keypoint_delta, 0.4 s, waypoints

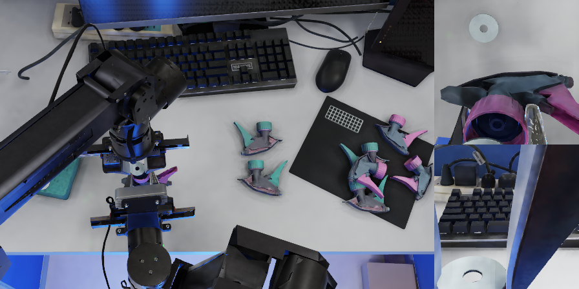R -77 768 308, -13 1 99, 99 -1 13, 31. L -81 732 308, -1 100 -2, 99 1 13, 24. Camera 870, 6 90 44, 100 -7 0

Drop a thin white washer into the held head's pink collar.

R501499500511500502485501499 L501509499497499503507500504
